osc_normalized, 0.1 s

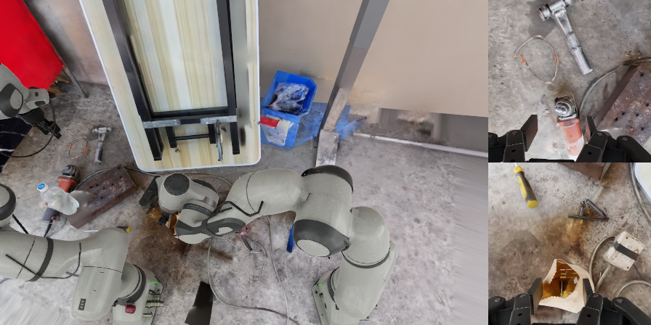R 247 267 180, 13 32 -94, 93 -37 0, 50. L 552 775 276, 0 -2 -100, -35 -94 1, 60. Camera -159 -46 1240, 51 2 -86, 1 -100 -1

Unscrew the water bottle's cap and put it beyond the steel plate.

[0.000, 0.001, -0.002, 0.000, 0.000, 0.000, -0.14, -0.087, 0.005, 0.030, -0.012, -0.013, -0.107, -0.36]
